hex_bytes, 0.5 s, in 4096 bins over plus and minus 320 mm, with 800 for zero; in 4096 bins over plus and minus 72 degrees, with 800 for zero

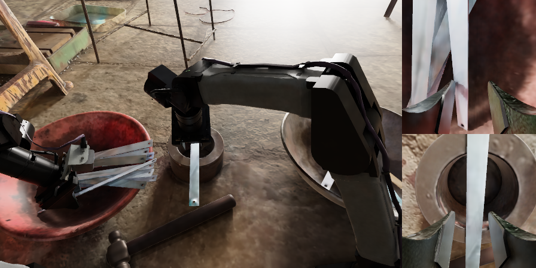R -38 475 426, -1 88 47, 100 0 3, 44. L -324 509 293, 51 85 12, 27 -2 -96, 44. Camera 576, -2 72 70, 100 3 0

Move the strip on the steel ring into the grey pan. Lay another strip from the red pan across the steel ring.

8047FF7FA8008008017A47FE8077FB8078027FE7E4
